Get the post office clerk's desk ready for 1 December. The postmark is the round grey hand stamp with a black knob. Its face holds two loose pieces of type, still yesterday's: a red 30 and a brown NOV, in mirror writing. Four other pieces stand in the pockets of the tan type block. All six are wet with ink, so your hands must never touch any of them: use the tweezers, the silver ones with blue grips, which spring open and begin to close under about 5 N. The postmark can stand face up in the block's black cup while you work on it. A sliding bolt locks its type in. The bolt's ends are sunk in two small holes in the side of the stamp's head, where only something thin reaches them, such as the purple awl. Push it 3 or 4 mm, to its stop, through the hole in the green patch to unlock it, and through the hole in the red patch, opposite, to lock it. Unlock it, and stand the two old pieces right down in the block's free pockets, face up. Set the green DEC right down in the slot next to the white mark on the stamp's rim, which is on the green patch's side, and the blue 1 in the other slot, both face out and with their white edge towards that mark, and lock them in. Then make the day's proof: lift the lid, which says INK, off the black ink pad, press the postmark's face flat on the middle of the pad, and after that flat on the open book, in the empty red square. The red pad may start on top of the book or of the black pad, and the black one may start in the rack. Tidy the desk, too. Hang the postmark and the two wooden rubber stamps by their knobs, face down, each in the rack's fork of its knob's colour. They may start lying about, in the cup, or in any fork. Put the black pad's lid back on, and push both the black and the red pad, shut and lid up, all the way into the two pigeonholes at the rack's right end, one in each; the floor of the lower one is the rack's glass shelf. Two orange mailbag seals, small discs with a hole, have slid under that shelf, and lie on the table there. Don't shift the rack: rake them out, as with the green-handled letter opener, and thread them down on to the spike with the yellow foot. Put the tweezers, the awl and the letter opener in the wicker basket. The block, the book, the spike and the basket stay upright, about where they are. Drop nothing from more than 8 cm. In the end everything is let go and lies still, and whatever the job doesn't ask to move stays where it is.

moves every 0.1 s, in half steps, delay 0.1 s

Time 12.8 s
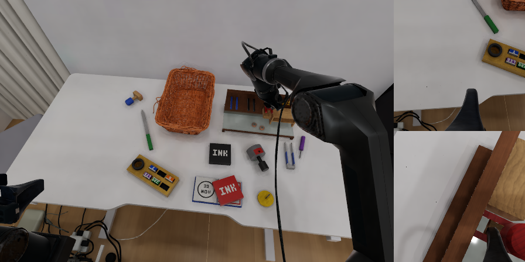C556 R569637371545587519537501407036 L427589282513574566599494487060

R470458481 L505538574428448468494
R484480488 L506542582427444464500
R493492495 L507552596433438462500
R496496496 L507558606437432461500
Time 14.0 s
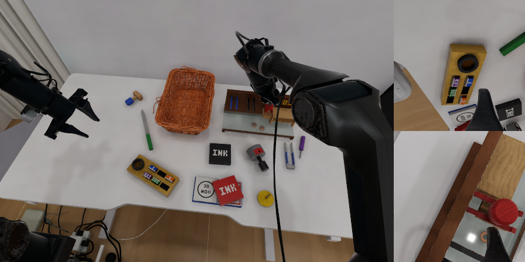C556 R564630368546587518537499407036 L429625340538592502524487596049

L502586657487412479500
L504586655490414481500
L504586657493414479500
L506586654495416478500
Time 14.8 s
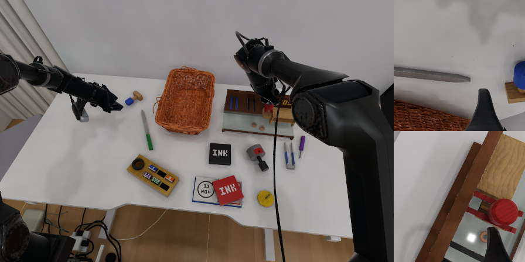C556 R564630368546587518537499407036 L427656389541585534436500577049

L504522550501472490500
L505506526501486494500
L505500511502494496500
L505498507
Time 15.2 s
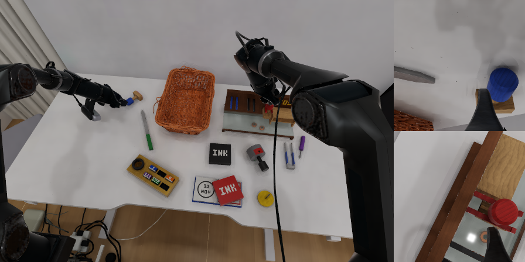C556 R564630368546587518537499407036 L427659394540583539428502569049

L505500505
L505500505
L502500504
hold
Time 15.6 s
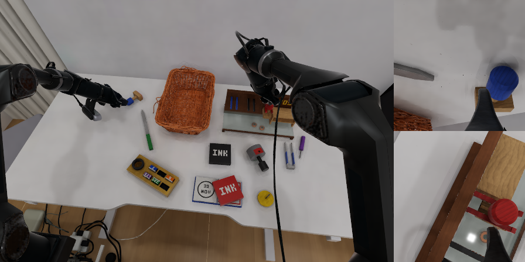C556 R564630368546587518537499407036 L428659395540583539427503568049

hold
hold
L513518509
L522536516
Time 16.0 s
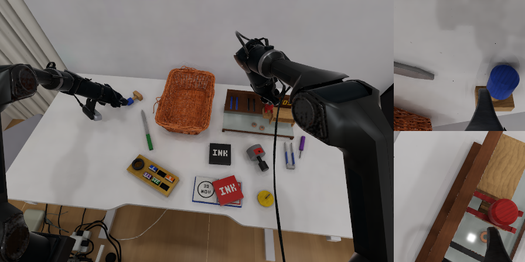C556 R564630368546587518537499407036 L428659395540582539427503568049

L524542517
L520538516
L512524513
L505514509
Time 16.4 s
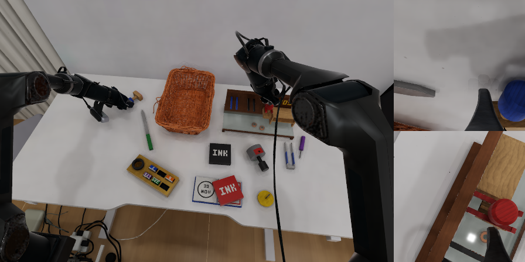C556 R564630368546587518537499407036 L432666398541582539428503569049

L501506506500498502484
L498506500500500502484
L498506498498500502492
L500506496
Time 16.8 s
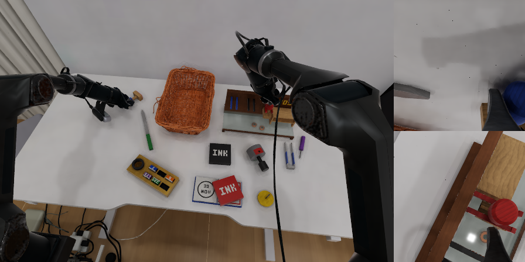C556 R564630368546587518537499407036 L433667399540582540427502568033

L500504496
L499506494
L499506494498500500480
L499504494498500500480
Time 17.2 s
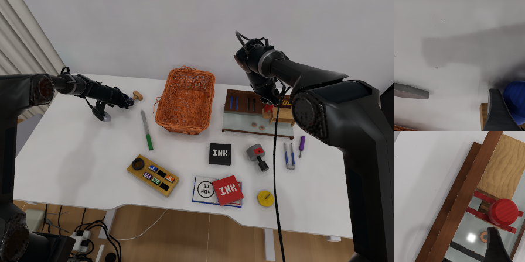C556 R564630368546587518537499407036 L433667399540582540427502568029

L498504496498500500488
L500504496498500500488
L500504496498500500488
L498504496
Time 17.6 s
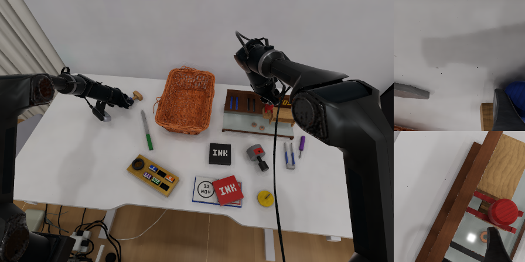C556 R564630368546587518537499407036 L433667399540582540427502568025

L498504496
L498504496
L498504498
L498502498
L498502498
L500502498
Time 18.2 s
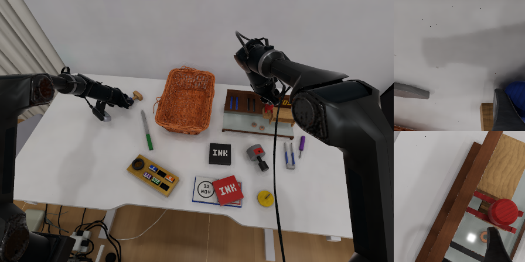C556 R564630368546587518537499407036 L433667399540583540427502568025

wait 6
R518474498504502500500 L500482498
R534446496508506501500 L500462496
R557404491516510502500 L505428471499508506490
R577378491521516504500 L512394452499516510490
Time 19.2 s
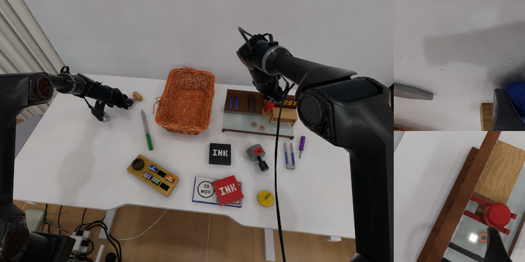C556 R567622367545587520535503406036 L432665396538585537428503569025

R572394494521514504500 L522364433502528516490
R556420495516510502500 L535354419505538522490
R532464496506506499500 L545356408507546527490
R516490498 L549362402509552529490
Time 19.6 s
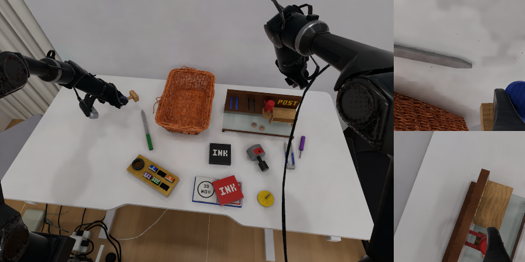C556 R576606366545586525529513405036 L434648384535589530440496580025

R506502499 L557366401514558533490
R506502501 L561368400516562536490
R506502501 L571376405523570540490
R506502501 L580382408525576541490
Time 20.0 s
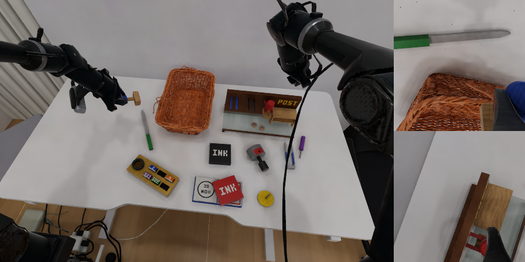C556 R577606366545586525528513405036 L444628367526593525472482594025

R506502501 L585398419529580543490
R504502502 L590410429529580543490
R504504502 L596428442531580543490
L599440452531580543490
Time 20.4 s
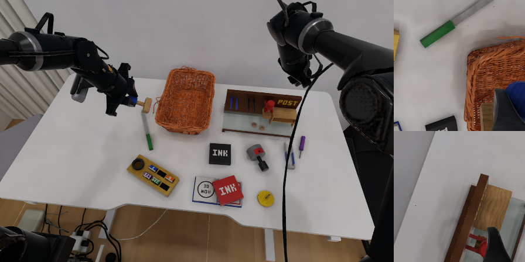C556 R577606366546585525528513405036 L459614353515595529524468592025

L609458465533580544490
L616468476535578544490
L631482497537576544490
L642496511540574546490
